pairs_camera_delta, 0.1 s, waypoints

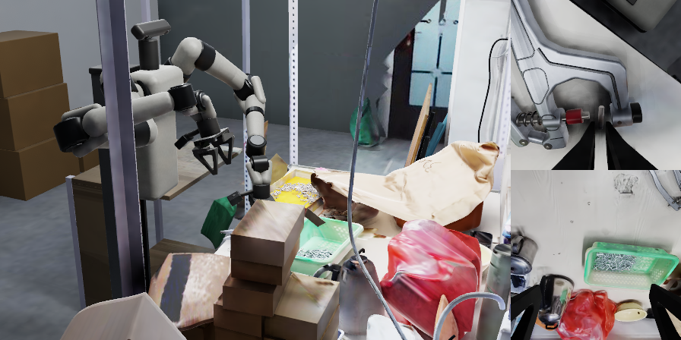R -95 -13 1614, 29 93 22, 35 -31 88, 90. L 19 168 1919, 0 94 34, -25 -33 91, 9. Camera 828, 0 -94 -34

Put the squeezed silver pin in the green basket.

R: grip=-1 | L: position x=-1 y=+0 z=+0 rotation rx=+0.3 ry=-0.5 rz=-0.1 grip=-7
